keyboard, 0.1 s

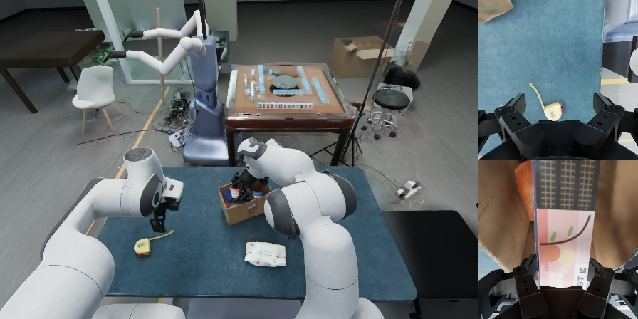R -53 917 667, -61 75 -25, 37 -1 -93, 57. L -283 747 443, -3 100 1, -4 0 -100, 85. Camera 1072, -2 71 70, 100 3 0

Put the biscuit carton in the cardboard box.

R> x40
